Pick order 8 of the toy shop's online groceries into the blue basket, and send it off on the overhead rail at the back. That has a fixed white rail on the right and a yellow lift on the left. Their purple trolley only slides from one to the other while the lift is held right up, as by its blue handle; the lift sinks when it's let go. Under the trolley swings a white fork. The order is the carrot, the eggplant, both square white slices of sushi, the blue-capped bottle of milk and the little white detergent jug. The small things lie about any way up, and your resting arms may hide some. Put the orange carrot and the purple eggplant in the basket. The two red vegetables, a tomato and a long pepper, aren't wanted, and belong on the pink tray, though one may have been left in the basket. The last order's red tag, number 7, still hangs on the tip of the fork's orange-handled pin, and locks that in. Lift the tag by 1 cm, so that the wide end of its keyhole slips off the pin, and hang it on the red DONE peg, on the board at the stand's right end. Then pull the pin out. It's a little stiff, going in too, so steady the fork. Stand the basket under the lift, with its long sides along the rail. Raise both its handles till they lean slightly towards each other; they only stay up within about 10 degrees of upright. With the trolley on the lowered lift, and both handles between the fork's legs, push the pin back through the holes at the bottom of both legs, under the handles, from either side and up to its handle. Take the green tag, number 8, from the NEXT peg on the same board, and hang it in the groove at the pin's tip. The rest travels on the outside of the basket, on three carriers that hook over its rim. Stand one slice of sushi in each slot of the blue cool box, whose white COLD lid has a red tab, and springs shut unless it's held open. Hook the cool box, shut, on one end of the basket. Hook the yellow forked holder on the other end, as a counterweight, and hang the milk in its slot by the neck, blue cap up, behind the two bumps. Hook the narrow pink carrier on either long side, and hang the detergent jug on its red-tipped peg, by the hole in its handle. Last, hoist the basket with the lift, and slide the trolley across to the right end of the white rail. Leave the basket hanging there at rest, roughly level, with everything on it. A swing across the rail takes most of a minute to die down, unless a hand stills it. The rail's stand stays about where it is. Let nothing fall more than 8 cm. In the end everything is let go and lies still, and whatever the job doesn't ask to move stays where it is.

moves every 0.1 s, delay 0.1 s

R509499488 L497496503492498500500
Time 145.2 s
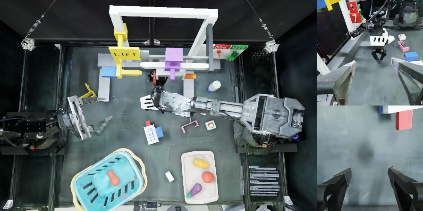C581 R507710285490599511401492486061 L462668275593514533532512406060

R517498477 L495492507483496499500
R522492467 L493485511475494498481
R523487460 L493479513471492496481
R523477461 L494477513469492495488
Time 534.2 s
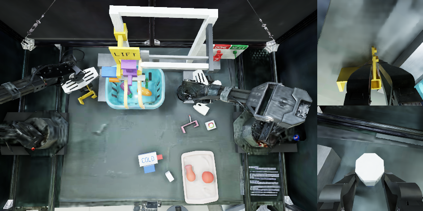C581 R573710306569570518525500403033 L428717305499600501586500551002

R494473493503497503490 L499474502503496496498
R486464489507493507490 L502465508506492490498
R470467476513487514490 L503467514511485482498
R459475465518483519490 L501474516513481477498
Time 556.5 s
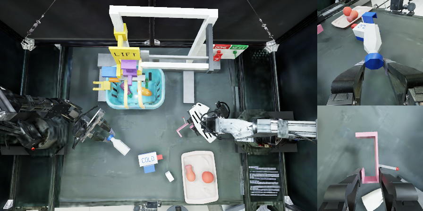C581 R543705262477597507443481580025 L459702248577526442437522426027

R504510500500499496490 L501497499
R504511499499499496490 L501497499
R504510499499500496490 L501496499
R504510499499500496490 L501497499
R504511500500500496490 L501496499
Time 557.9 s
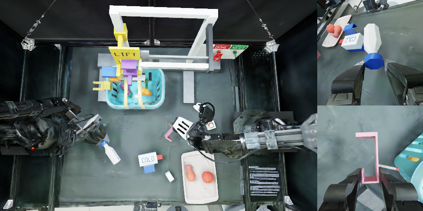C581 R524697259468589533421456542025 L453697242560540430424555466027

R458498497527476498490 L491492510526521490490
R458499496527476498490 L490493515526521491490
R458500497527476498490 L490493521527520491490
R458501496527476497490 L490494527527520492490
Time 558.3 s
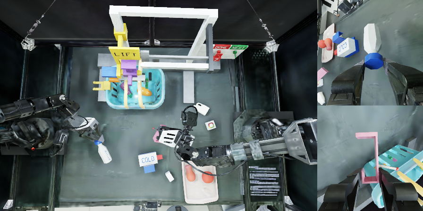C581 R509693258454575548416446505025 L447696245545558432426567508027

R458503496528476497490 L490494531527519493490
R458504495528476498490 L489494535527518494490
R457504495528476498490 L489493538528518495490
R457507495528476498490 L489492543529518496490
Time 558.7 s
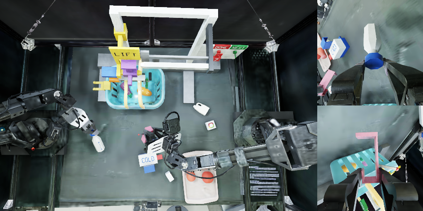C581 R494690256439558554421450465025 L442696256535577446438562548027

R457508494528476498490 L488490547529517497490
R456510493528475498490 L488488552529517498490
R457510495528476498490 L488486556530516499490
R457515497528477498490 L487484562530515500490
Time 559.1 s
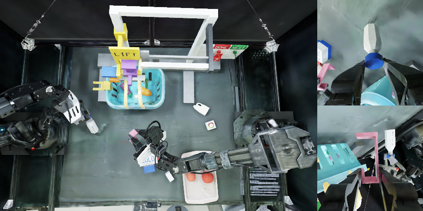C581 R479690252423540549438465430025 L436694272526592470454540579027

R457518499528477498490 L486483566531514501490
R459525500526478498490 L490482567529512502490
R461530500525479499490 L495482566527511502490
R475538502517487499490 L509487547518507501490
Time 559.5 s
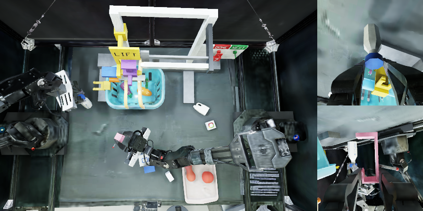C581 R464694250410526536461490409025 L431690293521598499469508595027

R488540504509494499490 L521492529510503501490
R496534505504499498490 L520495514504501500490
R499527505 L514495506
R500519506 L507495505
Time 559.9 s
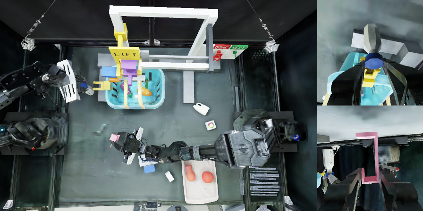C581 R461702249408524532467497406025 L434689299520598506472500596027

R501514506 L505495505
R501512506 L505495505
R502511506 L505496505
R502511507 L505496504
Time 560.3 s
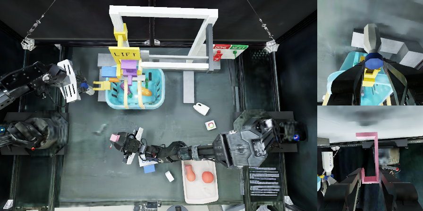C581 R461704249408524532467497406025 L434689299520598506472499596027

R502510506 L504495505
R502510506 L504495505
R501510506 L504495505
R501508505 L505495504
R501506505 L505495505
R501504503 L505496505
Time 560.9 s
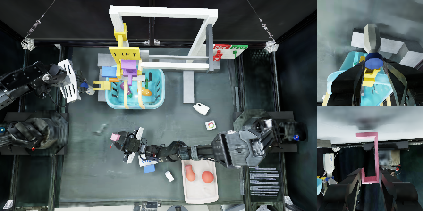C581 R461705250409524532466498406025 L435689299520598506472499596027

R501504504 L504496504
R500504503 L504496505
R501504504 L504496504
R501503503 L504495505
R500502502 L504496504
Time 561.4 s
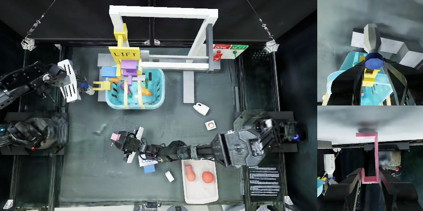C581 R461706250409525533466498406025 L435689299520598506472499596027

L504495504
R500502501 L504496504
L504496504
R500502501 L504495504
L504495504
L504496504
L504496504
L504496504
L504495504
R500502500 L507496504
R500504500 L510497504
R500504500 L512498504
L513497504
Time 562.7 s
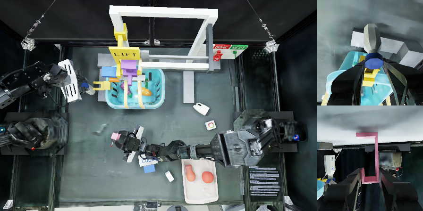C581 R461707251409525533465498406025 L436689299520598506472500596027

L511496504
L508496504
L506495504
L506495504
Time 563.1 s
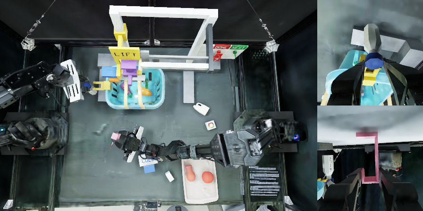C581 R461707251409525533465498406025 L437690300520598506472499596027

L505496504
L506496504
L506495504
L506495504
L505495503
L505495503
L505495503
L505496503
L505496503
L504497502
L504497502
L504497502
L503497502
L503497502
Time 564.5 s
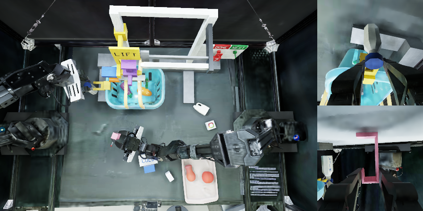C581 R461707251409525533465498406025 L438689300520598507472499596027

L502498502
L502499501
hold
hold
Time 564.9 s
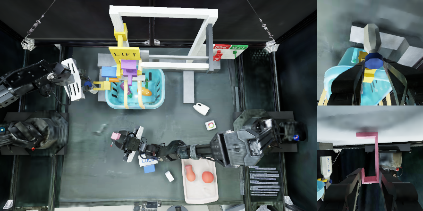C581 R461707251409525533465498406025 L438689300520598507471499596027

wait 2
L502500499
R501501500 L503500499
R501501499500500500514 L506500499
R501501500500500500513 L508500500
R501501500500500500511 L509501500
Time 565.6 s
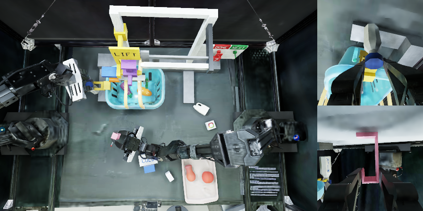C581 R461707251409525533465498406035 L440689300520598506471500596027

L510500500
L509500500
L509500501
L509501501
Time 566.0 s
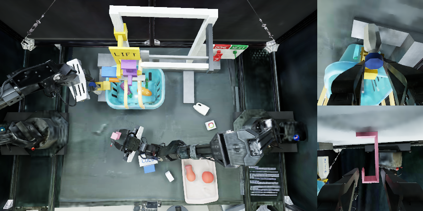C581 R461707251409524533465498406036 L443689300520598506471500596027

L509501501500500499490
L507500501
L507499501
L508499500
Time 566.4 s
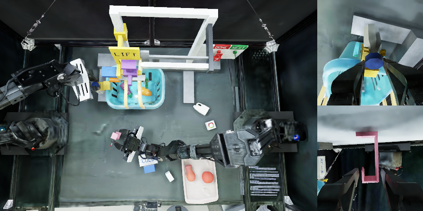C581 R461707251409524533465498406036 L446689300520598506471500596027

L507499499
L504500500
L502500501
hold
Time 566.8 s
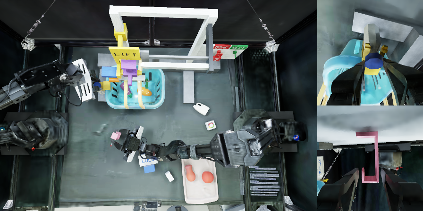C581 R461707251409524533465498406036 L447689300521598506472500596027

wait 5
R503494498500500500508 L500501500
R508489497500500500508 L500502500
R514478494500500501505 L500504500
R518464490 L499506499
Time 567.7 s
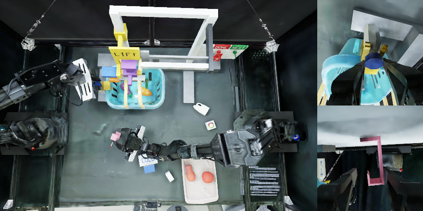C581 R464708251410526534464498407043 L448689301521597507471499596027

R533468496505503495500 L498505499
R547477504509508487500 L497505498
R558490513511511479500 L497505497498500501515
R564497518510513475500 L497505497498500501515
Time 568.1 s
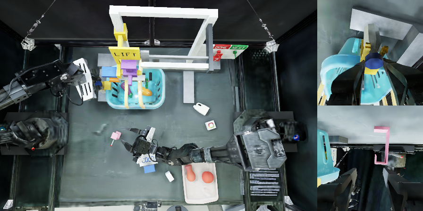C581 R478701253417535543459514410043 L448689301522597507471499596028

R567502520507513472516 L497505497499500501513
R568504521505513470516 L496504498
R568505520500511469510 L496504498
R569507519496510469500 L496504498
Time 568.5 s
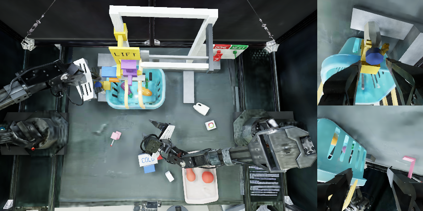C581 R502703262441556559457540419059 L449690301522597507471500596041

R568507520490510469500 L496504497
R568507522486511470500 L496504498
R567508523481511473500 L496505497
R565508520478512476500 L496505497
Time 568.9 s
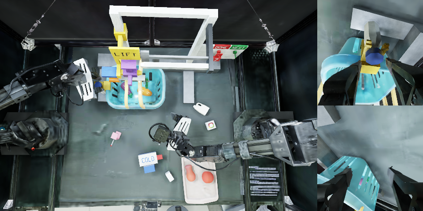C581 R523705268470577556466546418059 L449690301522597507471500596041

R563508519474512480500 L496504498
R561508517471513483500 L495504497
R557507515469515490500 L495504497
R555507514468518494500 L496504497
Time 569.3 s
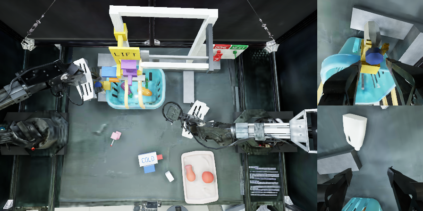C581 R548708277502596528464527411059 L449690301522597507471500596041

R544505511473517499500 L495505497
R535505508477516501500 L495504497
R518503503487510502500 L495504497
R506502500494505502500 L495505497
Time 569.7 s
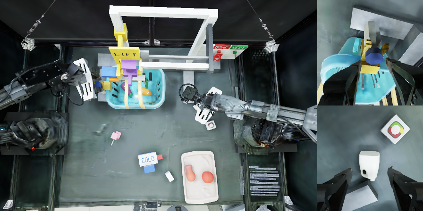C581 R562710281506600500448504415059 L449690301522597507471500596041

R500501498 L495505497
R499501498 L496504497
R498501499 L496504498
R497501500 L496504497
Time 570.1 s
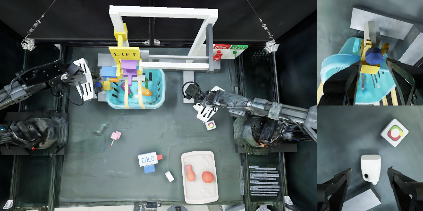C581 R563710280506600499447502415059 L449690301522597507471500596041

L495504497
R498501500 L495505497
L495505497
R498501500 L495505497
R498501499 L496504497
R498501500 L495505497
R498500500 L497504497
L498501499
hold
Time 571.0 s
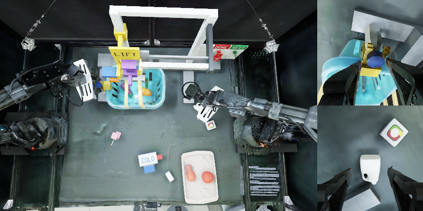C581 R562710280505600499447502415059 L448690300522597506471500596041

hold
R500511501499499500500 L498492500
R501521502499497500500 L498484500
R502528501 L497470497500502500500
R503530500 L498459494501503500500
